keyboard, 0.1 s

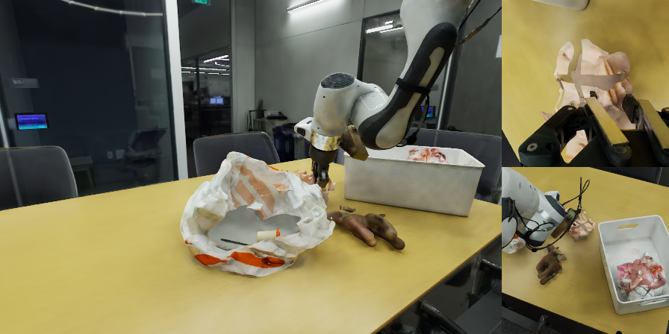R 203 265 802, 2 87 49, -4 49 -87, 34. Camera 351, 0 26 97, 100 0 0

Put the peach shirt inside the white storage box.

> s1 x33
